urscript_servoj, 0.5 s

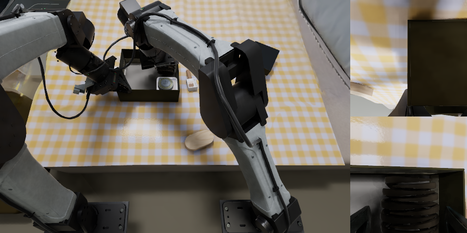R joints 36 140 127 -61 21 28, 474 33 63, 42 -15 -90, 4 -98 18, 72. L joints 0 111 82 -64 32 -92, 347 138 84, -4 -53 -84, 100 2 -6, 2. Camera 48 0 551, 41 -1 -91, -2 -100 0
servoj([0.6201, 2.4518, 2.2211, -1.0635, 0.3743, 0.4921]) # right
rq_move(69) # right
servoj([-0.0086, 1.9309, 1.4396, -1.1241, 0.5627, -1.6020]) # left
rq_move(250) # left

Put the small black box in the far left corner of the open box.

servoj([0.5611, 2.3112, 2.2673, -1.1753, 0.3668, 0.4763]) # right
rq_move(1) # right
rq_move(255) # left
